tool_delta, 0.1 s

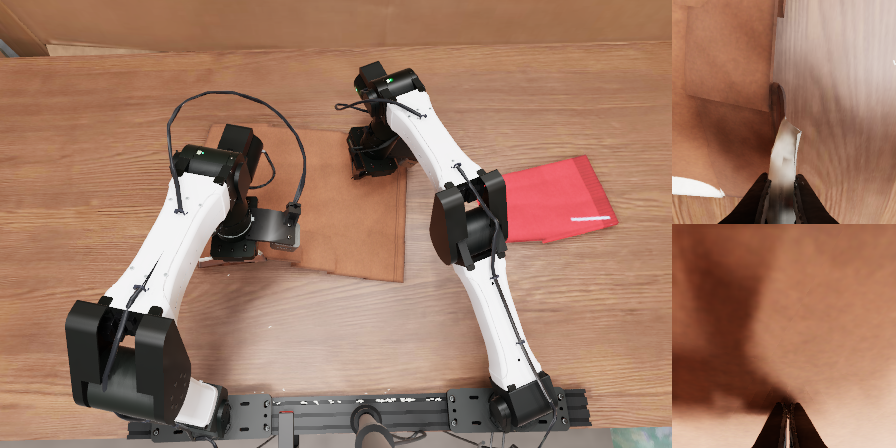R 41 888 415, -30 94 -18, 31 -8 -95, 0. L -159 780 230, -2 99 -11, 2 -11 -99, 12. Camera 906, 0 94 33, 100 0 0

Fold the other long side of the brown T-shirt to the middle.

R502502505498500501500 L504451470502501507488
